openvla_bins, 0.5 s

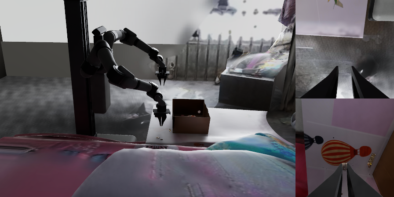R 84 160 1825, -2 94 34, 99 -2 10, 7. L 110 -110 2190, 0 94 34, -100 -3 8, 21. Camera 819, 0 -94 -34

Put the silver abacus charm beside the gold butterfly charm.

131 149 77 129 128 128 18 128 128 128 128 128 128 60
